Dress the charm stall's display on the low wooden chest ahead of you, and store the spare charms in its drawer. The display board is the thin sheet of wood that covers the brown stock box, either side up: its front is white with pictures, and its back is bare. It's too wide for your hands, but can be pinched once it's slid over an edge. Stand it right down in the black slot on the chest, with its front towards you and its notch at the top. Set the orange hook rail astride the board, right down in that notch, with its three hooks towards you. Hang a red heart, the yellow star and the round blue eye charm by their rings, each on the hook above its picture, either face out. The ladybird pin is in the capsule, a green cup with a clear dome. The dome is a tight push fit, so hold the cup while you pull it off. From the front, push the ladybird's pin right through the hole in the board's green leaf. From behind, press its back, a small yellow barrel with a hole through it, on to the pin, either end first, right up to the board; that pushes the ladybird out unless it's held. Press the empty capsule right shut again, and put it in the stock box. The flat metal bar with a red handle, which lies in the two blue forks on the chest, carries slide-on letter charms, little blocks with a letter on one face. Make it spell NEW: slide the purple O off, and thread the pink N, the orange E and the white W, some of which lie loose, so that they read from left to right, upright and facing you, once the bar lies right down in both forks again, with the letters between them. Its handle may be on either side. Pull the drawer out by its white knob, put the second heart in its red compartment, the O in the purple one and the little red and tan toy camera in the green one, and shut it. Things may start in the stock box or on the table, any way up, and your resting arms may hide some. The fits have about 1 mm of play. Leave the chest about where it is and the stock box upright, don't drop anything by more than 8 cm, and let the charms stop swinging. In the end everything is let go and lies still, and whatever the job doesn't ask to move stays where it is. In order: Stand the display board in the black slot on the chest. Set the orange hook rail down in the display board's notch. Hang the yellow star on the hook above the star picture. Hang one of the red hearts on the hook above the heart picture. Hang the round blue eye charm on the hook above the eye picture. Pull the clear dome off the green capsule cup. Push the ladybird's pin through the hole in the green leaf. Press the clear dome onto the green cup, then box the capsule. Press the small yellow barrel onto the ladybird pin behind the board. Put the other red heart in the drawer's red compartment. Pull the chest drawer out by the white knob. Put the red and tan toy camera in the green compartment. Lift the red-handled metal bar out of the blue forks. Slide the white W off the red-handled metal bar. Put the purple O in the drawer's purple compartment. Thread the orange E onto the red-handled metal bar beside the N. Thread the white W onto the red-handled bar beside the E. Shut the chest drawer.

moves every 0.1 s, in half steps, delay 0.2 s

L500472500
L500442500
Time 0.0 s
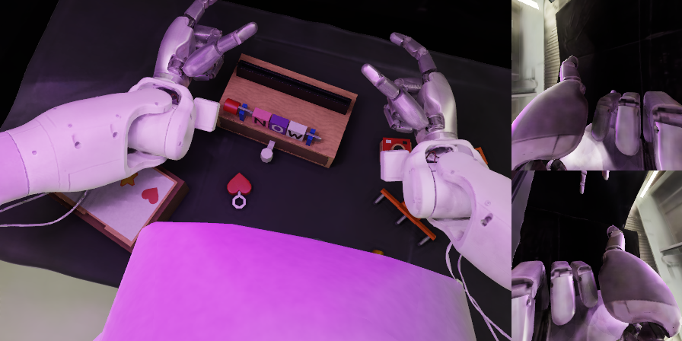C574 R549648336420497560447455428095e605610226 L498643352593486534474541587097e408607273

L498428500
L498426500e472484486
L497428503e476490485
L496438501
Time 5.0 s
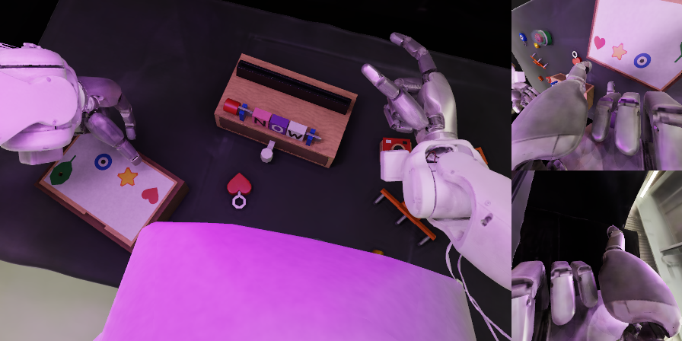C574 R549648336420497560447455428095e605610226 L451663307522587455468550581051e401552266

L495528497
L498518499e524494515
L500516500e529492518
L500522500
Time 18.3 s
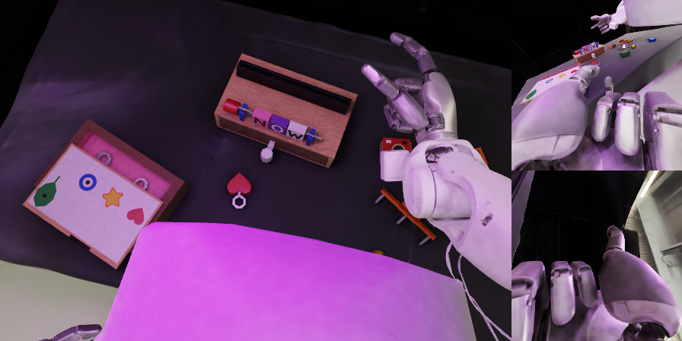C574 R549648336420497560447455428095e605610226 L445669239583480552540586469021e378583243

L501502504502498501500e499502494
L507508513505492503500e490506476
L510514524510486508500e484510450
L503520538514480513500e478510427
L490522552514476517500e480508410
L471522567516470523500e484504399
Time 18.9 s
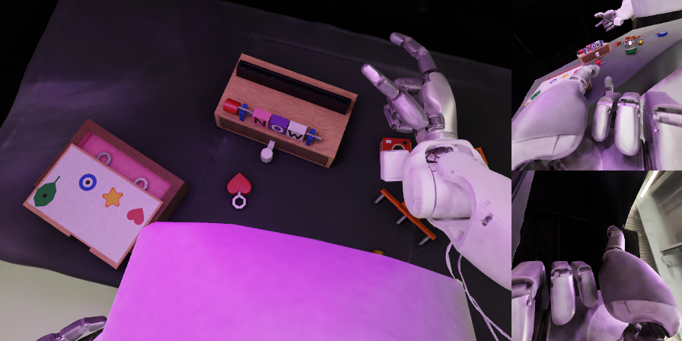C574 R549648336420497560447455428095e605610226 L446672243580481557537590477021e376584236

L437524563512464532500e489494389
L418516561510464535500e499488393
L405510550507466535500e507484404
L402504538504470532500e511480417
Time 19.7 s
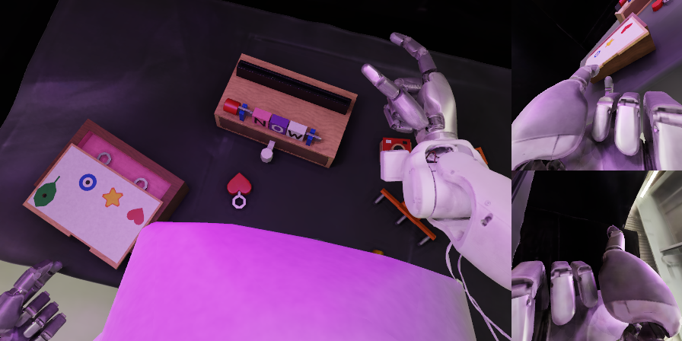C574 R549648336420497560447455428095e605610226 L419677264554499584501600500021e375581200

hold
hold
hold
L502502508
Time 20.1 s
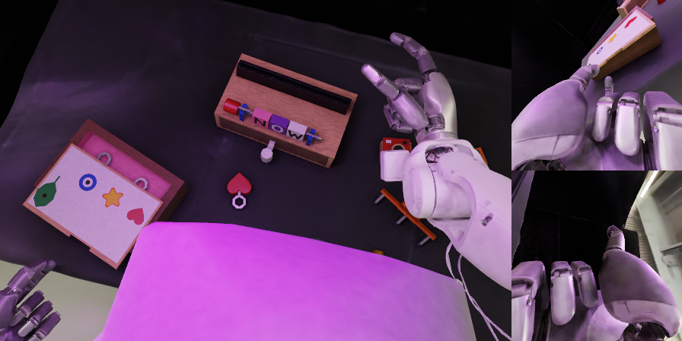C574 R549648336420497560447455428095e605610226 L418677264554500584500600500021e375580199

L503504514
L504504516e492506535
L504504516e491504539
L505504513
L503504512
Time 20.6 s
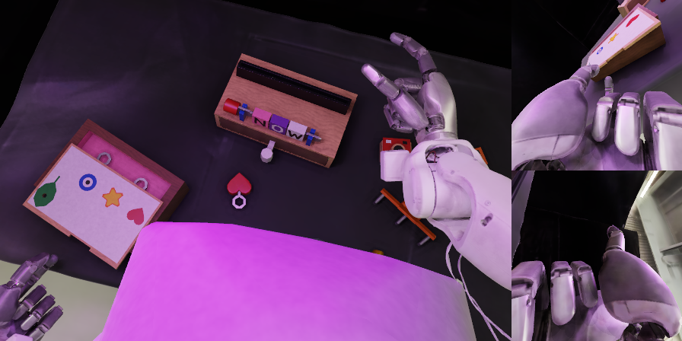C574 R549648336420497560447455428095e605610226 L419678267554500584500600500021e374581203

L500502508
L500502508
L502502508
L502502508
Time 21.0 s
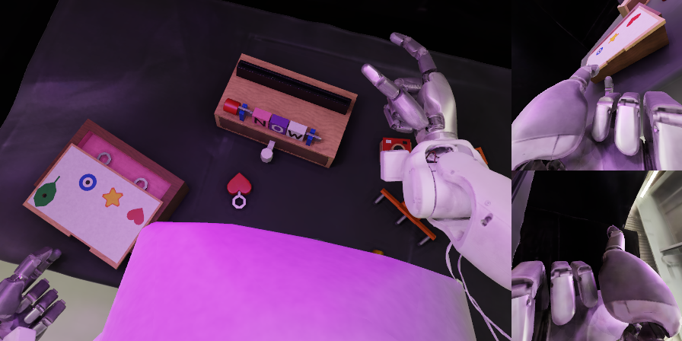C574 R549648336420497560447455428095e605610226 L419678269554500584500600500021e374582205

L502502508
L502502508
L501502506
L501502506
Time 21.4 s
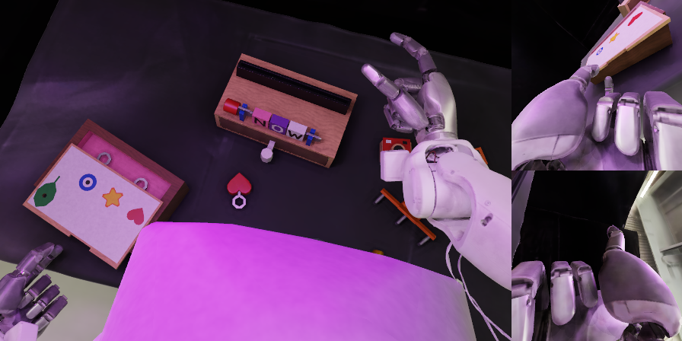C574 R549648336420497560447455428095e605610226 L420678271554500584500600500021e374583206

L499502506
L499502506
L501502506
L501502506
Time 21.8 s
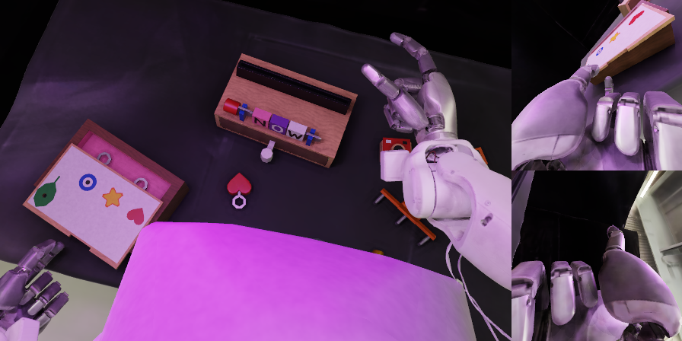C574 R549648336420497560447455428095e605610226 L420679272554500584500600500021e374583207

L502502508
L502502508
L501502506
hold
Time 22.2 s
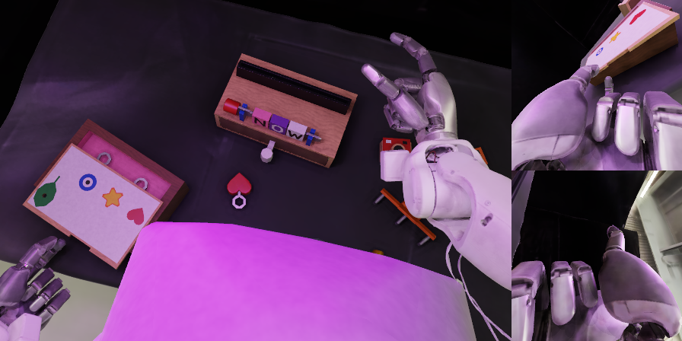C574 R549648336420497560447455428095e605610226 L420679274554500584500600500021e374584208

hold
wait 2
L504500507
L507500513
L507500513
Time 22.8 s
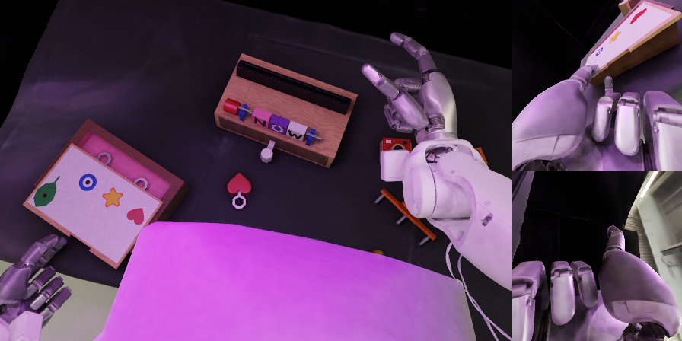C574 R549648336420497560447455428095e605610226 L421679275554500584500600500021e374585209

L507500511
L507500511
L507500511
L506500509
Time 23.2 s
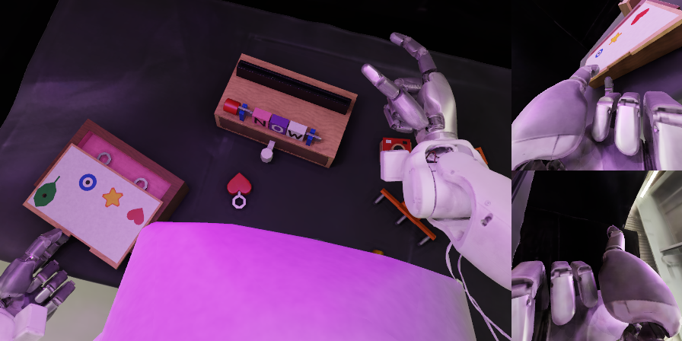C574 R549648336420497560447455428095e605610226 L422679277554500584500600500021e373586210

L506500507
L504498507
L504498507e502506491
L505500505e502508491
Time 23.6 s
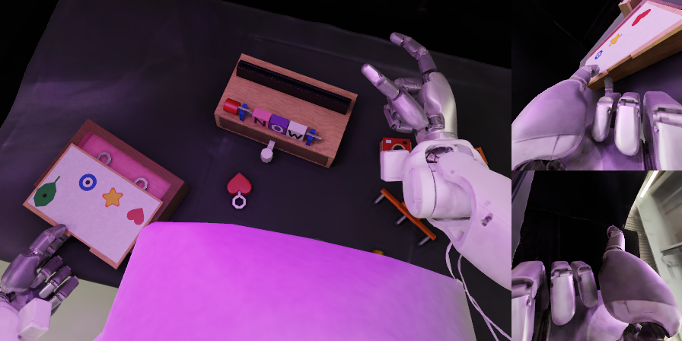C574 R549648336420497560447455428095e605610226 L423679278554500584500600500021e373586211

L503500505
L503500505
L503500505
L503500505
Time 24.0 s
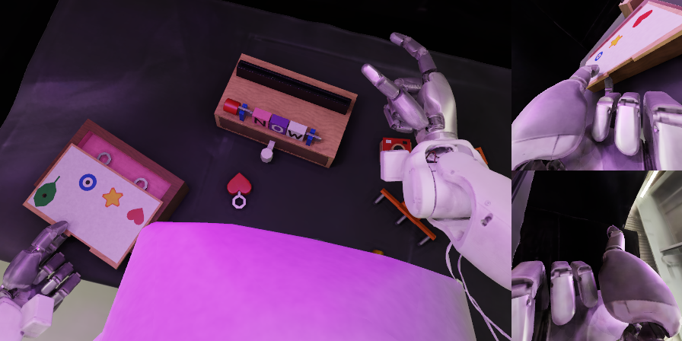C574 R549648336420497560447455428095e605610226 L424679280554500584500600500021e374587210

L503500505
L503500505
L503500505
L503498505
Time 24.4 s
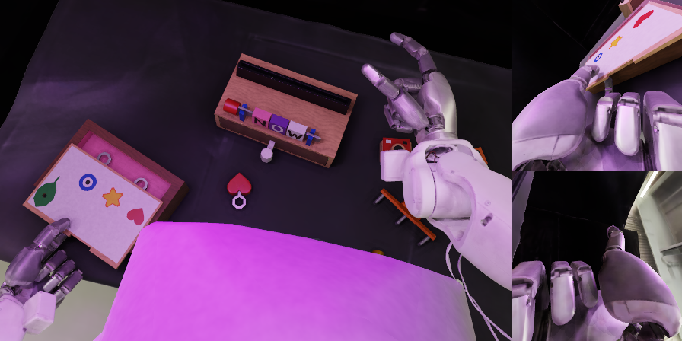C574 R549648336420497560447455428095e605610226 L425679281554500584500600500021e374588211

L503498505
hold
hold
hold
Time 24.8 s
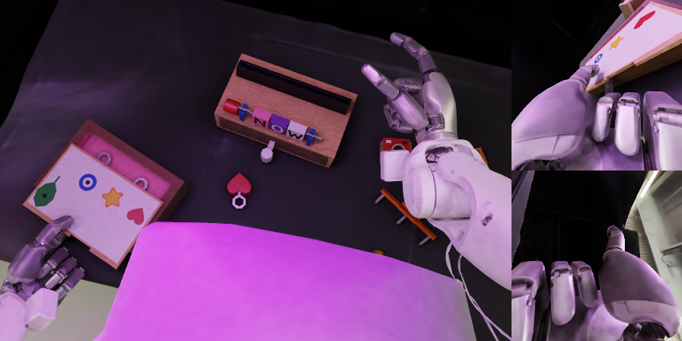C574 R549648336420497560447455428095e605610226 L425679282554500584500600500021e374588212

hold
L500500500501500498479
L500500500501500498479
hold
hold
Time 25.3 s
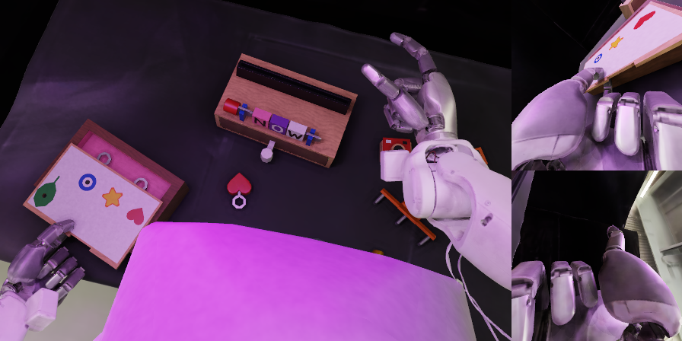C574 R549648336420497560447455428095e605610226 L425679282554499584501600500003e374588212

hold
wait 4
L500466500
L500430502
L504436524
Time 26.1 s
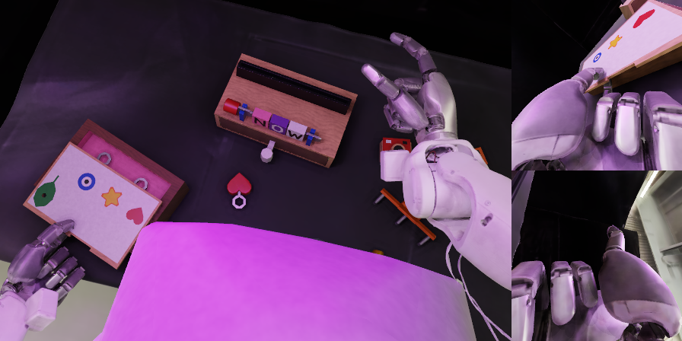C574 R549648336420497560447455428095e605610226 L425676283554498584501600501003e374587210

L508448551
L506474534e498490511
L500494508e497492515
hold
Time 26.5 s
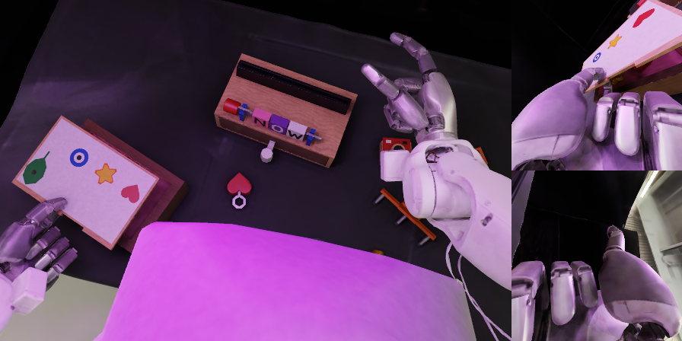C574 R549648336420497560447455428095e605610226 L427665289554499584501600501003e374581206

hold
hold
L508498506502504501500e499502506
L530488522508516500500e497506521
L559474539515532503500e495510540
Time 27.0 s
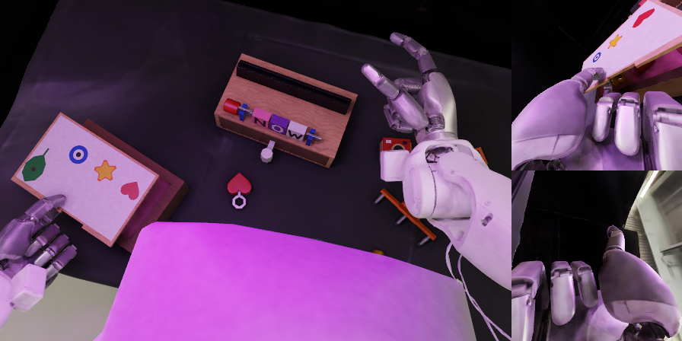C574 R549648336420497560447455428095e605610226 L427665289555499583501600501003e374581209

L587460553524548505500e496512561
L608450556531562507500e501512578
L624442552534572512500e506508593
L635438545537580518500e513502606
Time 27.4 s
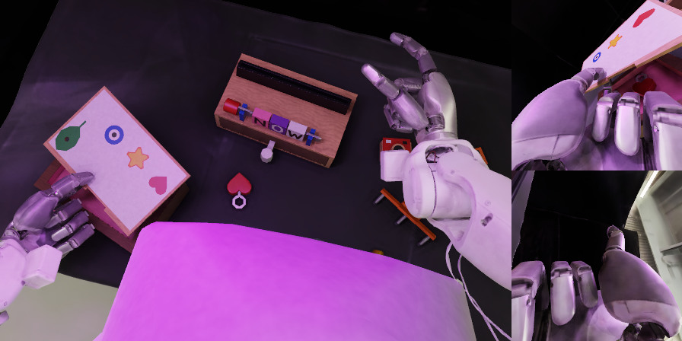C574 R549648336420497560447455428095e605610226 L442658298576490564500599515003e373583218

L638440532541584525500e524492614
L628448520545584534500e536482613
L617456515548582544500e546468612
L600454523554578551500e556454604
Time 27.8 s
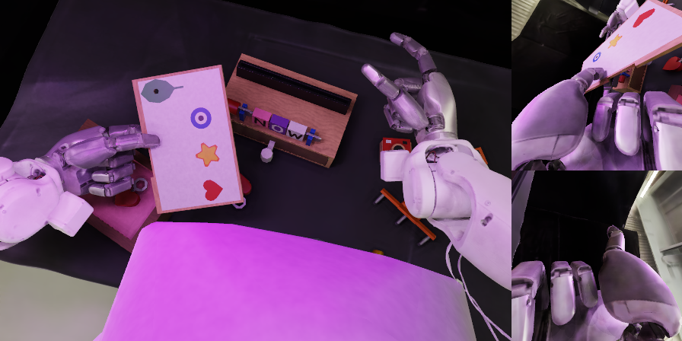C574 R549648336420497560447455428095e605610226 L473645306600499497503589546003e379581243

L583462527554570555500e564448594
L567462537556560554500e569440580
L552460545556550554500e569438563
L543456551554540551500e568440549
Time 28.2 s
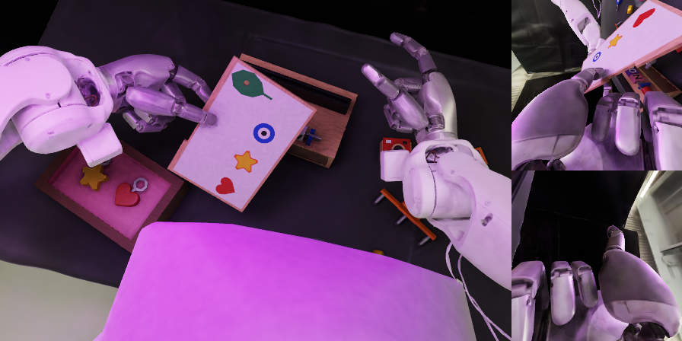C574 R549648336420497560447455428095e605610226 L491637312577547457504564577003e391571262

L537454551550530543500e562446536
L529456544542522535500e551454525
L521462536531514525500e539466515
L513476521518508516500e523480509
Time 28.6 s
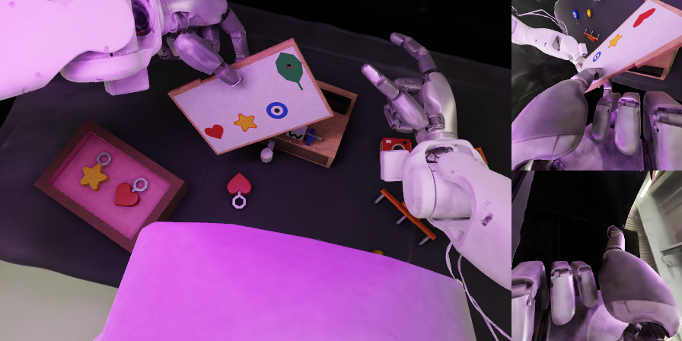C574 R549648336420497560447455428095e605610226 L498628323544583466509533594003e403560271

L506492507508504506500e509492504
hold
hold
hold
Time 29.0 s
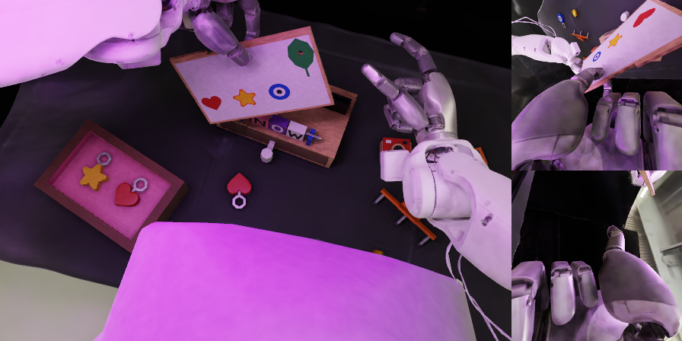C574 R549648336420497560447455428095e605610226 L500625326537589472510526596003e407557273

hold
L504504509503502503500e510500506
L516516531509510512500e534502523
L535532549515520521500e567508539
L555546559521526528500e592518550
L571554557522528532500e609530550
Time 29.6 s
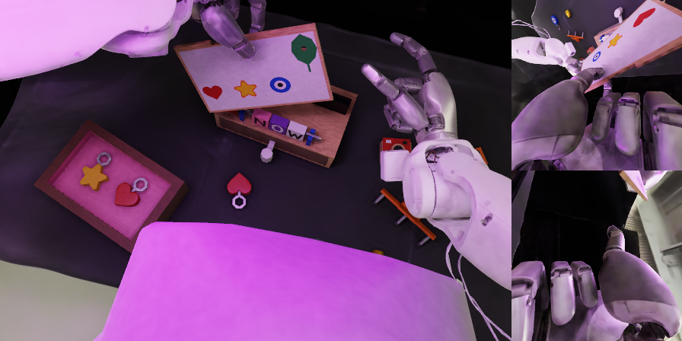C574 R549648336420497560447455428095e605610226 L503628333527593476515520597003e416558278

L583558546520530530500e615540542
L581554530516528525500e606542530
L569544514511522520500e586538516
L544526504507512511500e553524508
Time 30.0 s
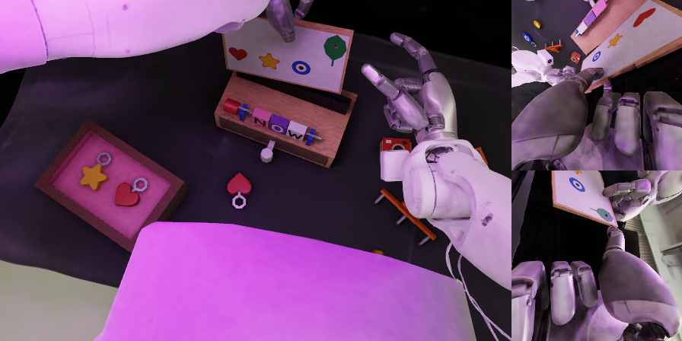C574 R549648336420497560447455428095e605610226 L519639344502599489532510594003e435564286

L516510500503504503500e519510502
hold
hold
hold
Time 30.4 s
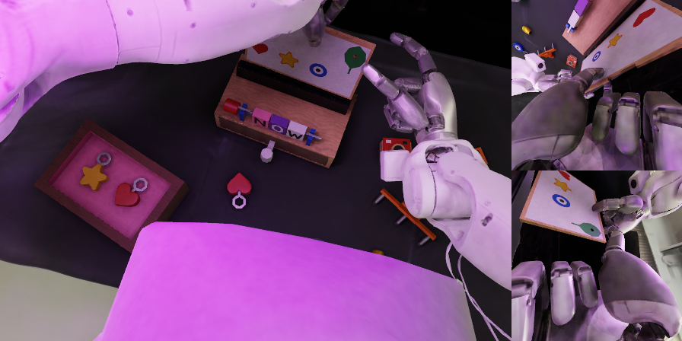C574 R549648336420497560447455428095e605610226 L525642344497600492537509593003e444568287

hold
L500504500
L500506500
L500506498
L500506498
L500508500501500498500
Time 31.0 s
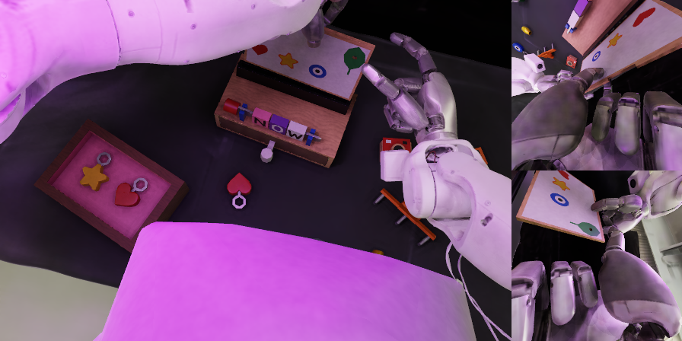C574 R549648336420497560447455428095e605610226 L525643344497600492537509593003e444569287

L500508500
L500506498
L500506498502498500500
L500506500
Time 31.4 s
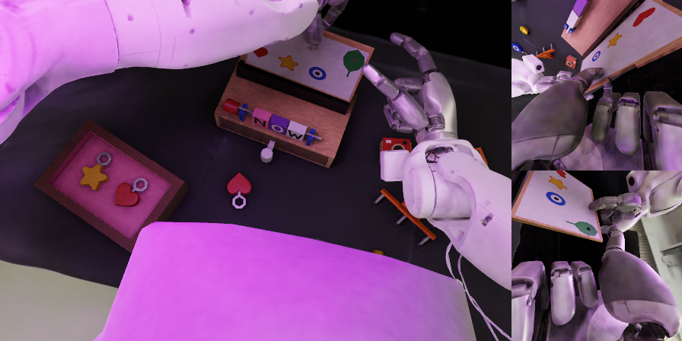C574 R549648336420497560447455428095e605610226 L525645344498600492537508593003e444569288

L500506500
L500506498
L500506498502500500500
L500506500
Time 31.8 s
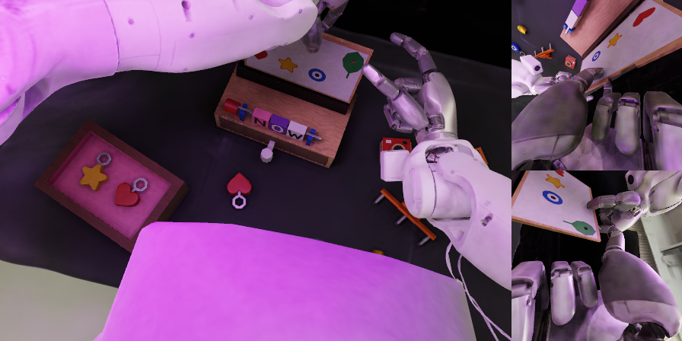C574 R549648336420497560447455428095e605610226 L524646344498600493536507593003e444570288

L498504500499498496500
L496504501
L494504501499498494500
L494504499499500494500
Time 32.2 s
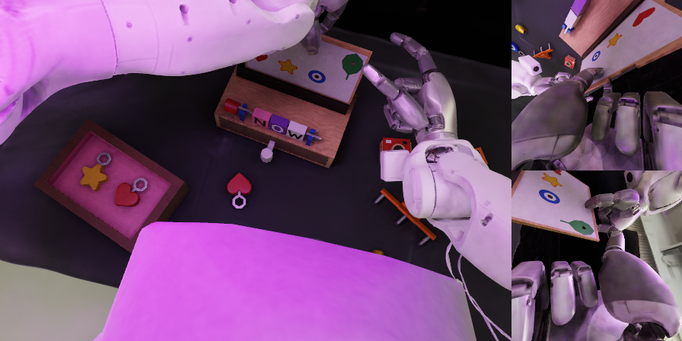C574 R549648336420497560447455428095e605610226 L524647344500600493535506593003e443571288

L494504499497500495500
L496504501497500495500
L496504501497498495500
L496504501
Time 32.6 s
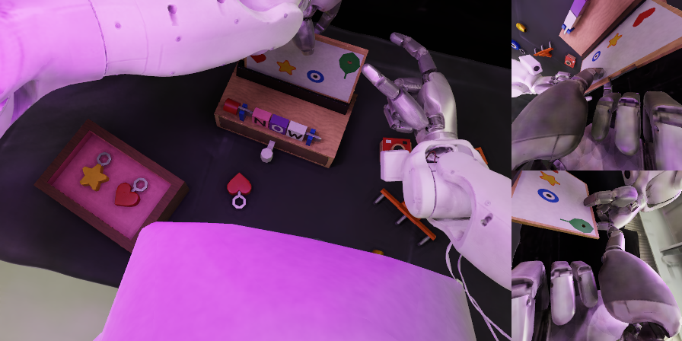C574 R549648336420497560447455428095e605610226 L523648344504600492535506593003e440571288

L494502501
L494500501
L494500501
L494500501
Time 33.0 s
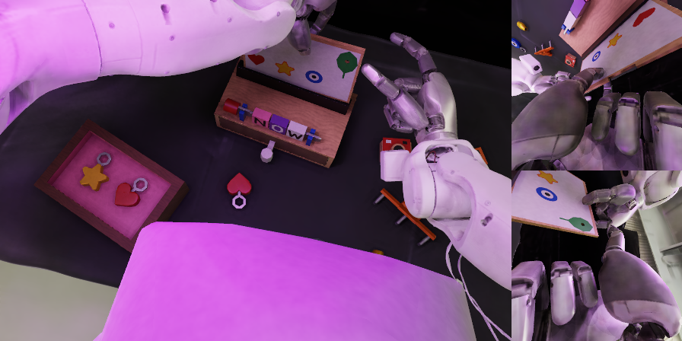C574 R549648336420497560447455428095e605610226 L522648345505599491535507594003e439572288

L494500501
L494500501
L494500501
L495500503
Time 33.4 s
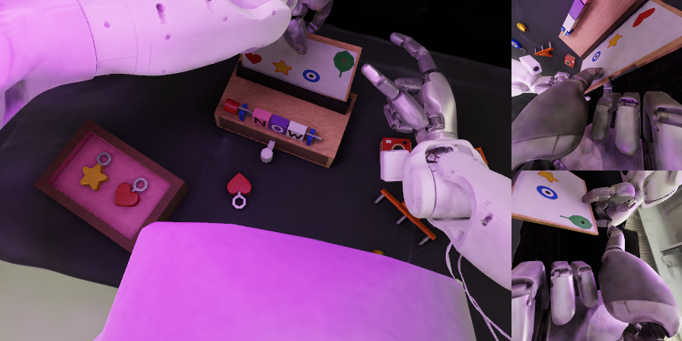C574 R549648336420497560447455428095e605610226 L521648345506599491535507594003e439572288

L498502500
L500504498
L501506498501502504500
L503506497
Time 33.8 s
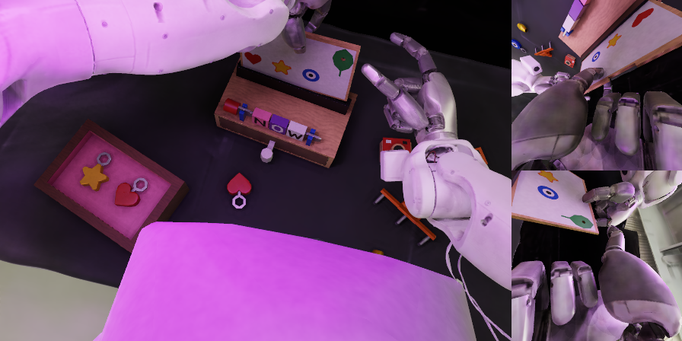C574 R549648336420497560447455428095e605610226 L520648345506599491535506594003e438572288

L503506497501500504500
L503506497
L505506497503500503500
L503504497
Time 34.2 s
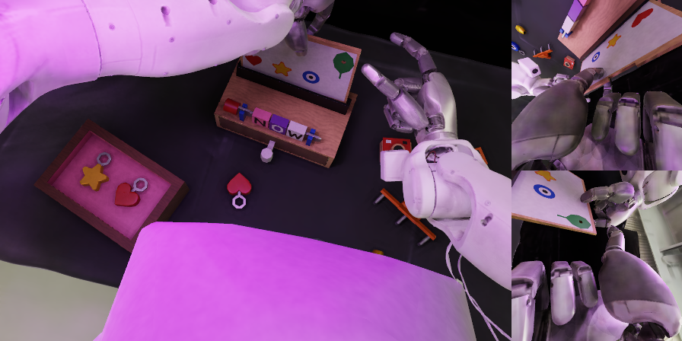C574 R549648336420497560447455428095e605610226 L521649345503600492535507593003e440572288

L505504497500502502500
L505504497
L505504497501502504500
L503506497
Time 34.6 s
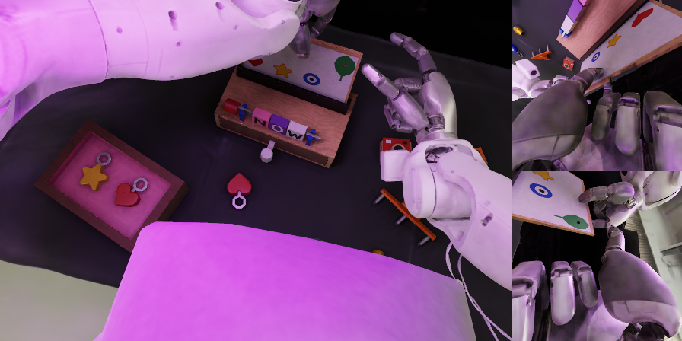C574 R549648336420497560447455428095e605610226 L522650344501600493535506593003e441572288

L505506497501500504500
L503504497e510492500
hold
hold
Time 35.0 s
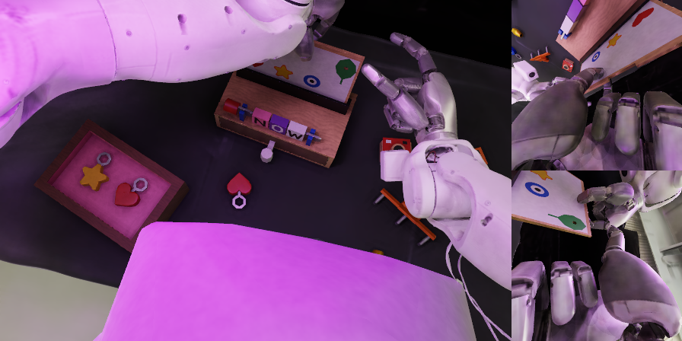C574 R549648336420497560447455428095e605610226 L523651344499600494535506593003e443572288

hold
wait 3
L500500500500500500523
L500500500500500500523
L500500500500500500513
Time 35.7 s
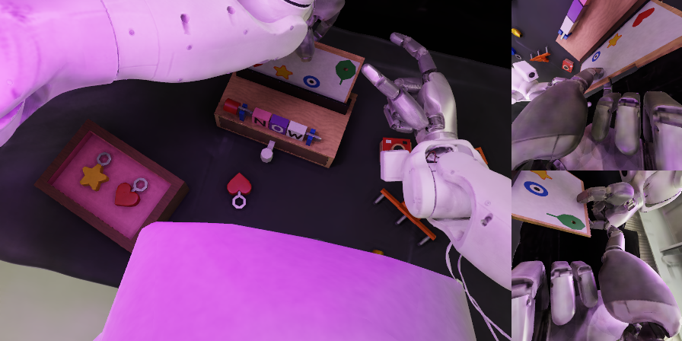C574 R549648336420497560447455428095e605610226 L523651344498600494535506593006e443571288

hold
hold
hold
hold
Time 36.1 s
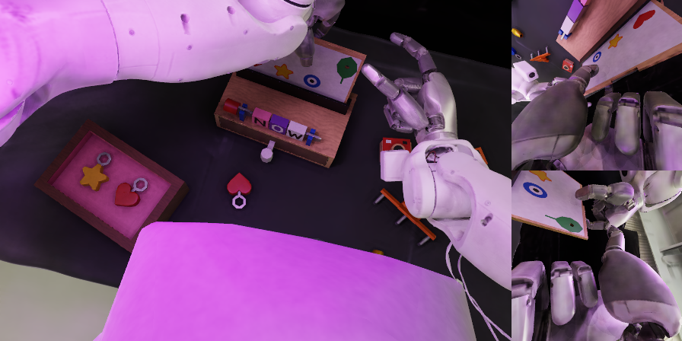C574 R549648336420497560447455428095e605610226 L523651344498600494535506593021e443571288

L506468517
L512438532
L509460520
L503492503
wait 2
